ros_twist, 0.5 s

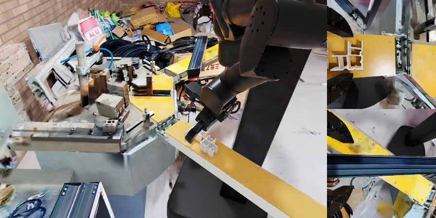R 227 -613 144, -6 32 -94, 99 12 -2, 95. L 42 291 20, 31 -15 -94, -42 -91 0, 82. Camera -61 952 643, 28 -75 -60, -94 -35 1

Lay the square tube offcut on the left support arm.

right_twist: {linear: {x: 0.000, y: 0.000, z: 0.000}, angular: {x: 0.00, y: 0.00, z: 0.00}}
right_gripper: {position: 0.095}
left_twist: {linear: {x: 0.048, y: 0.011, z: 0.121}, angular: {x: -0.01, y: 0.04, z: 0.11}}
left_gripper: {position: 0.084}
